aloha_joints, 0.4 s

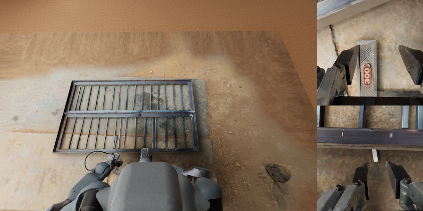R joints -49 79 -49 85 79 -14 71, 273 75 55, 36 3 -93, 9 -100 0, 25. L joints 92 -41 -9 -101 -40 33 -7, 238 298 51, 32 -12 -94, -35 -94 0, 54. Camera 57 -26 1459, 43 0 -90, -1 -100 0
[1.610, -0.721, -0.153, -1.754, -0.691, 0.581, -0.127, 0.53, -0.849, 1.381, -0.856, 1.489, 1.381, -0.240, 1.231, 0.25]

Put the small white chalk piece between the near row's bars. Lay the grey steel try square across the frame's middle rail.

[1.642, -0.641, -0.146, -1.776, -0.797, 0.642, -0.165, 0.53, -0.849, 1.381, -0.856, 1.489, 1.381, -0.240, 1.231, 0.26]
